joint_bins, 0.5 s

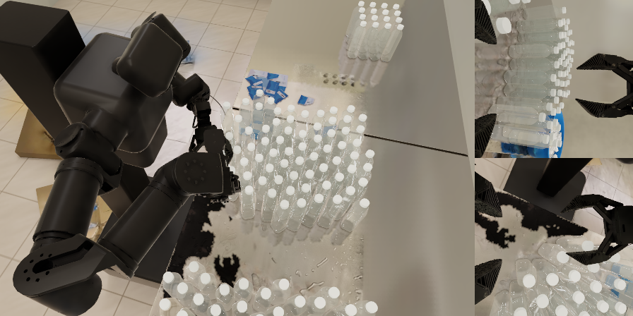R joints 63 -111 -78 -146 -49 48 59, 270 -126 328, -14 35 -93, 93 36 0, 57. L joints 48 32 -14 -146 2 8 -27, 220 -22 237, 48 -85 -21, -87 -49 1, 86. Camera 431 -526 1148, -14 53 -84, 97 26 0

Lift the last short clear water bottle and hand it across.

128 128 128 128 128 128 128 157 35 117 83 129 123 213 79 232
